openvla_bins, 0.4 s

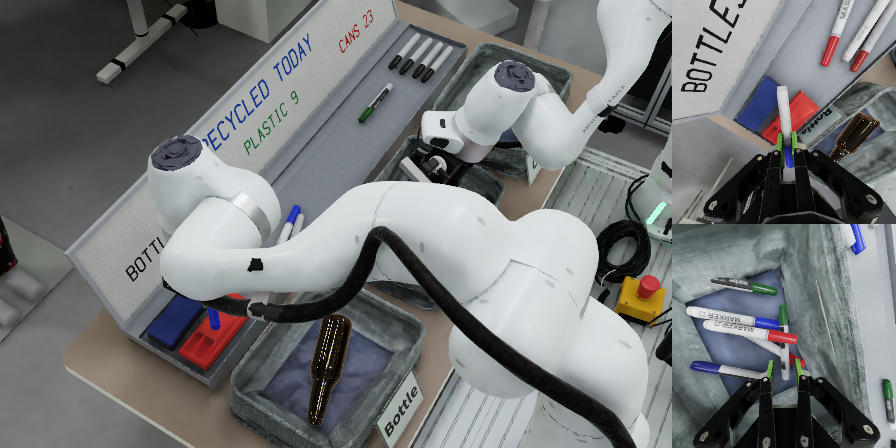R 163 -47 1487, -39 57 73, -66 -72 21, 35. L -204 120 1236, -1 61 79, 97 -19 16, 14. Camera 1199, 1 -60 -80

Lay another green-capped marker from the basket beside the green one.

126 131 132 128 128 128 1 128 128 128 128 128 128 0
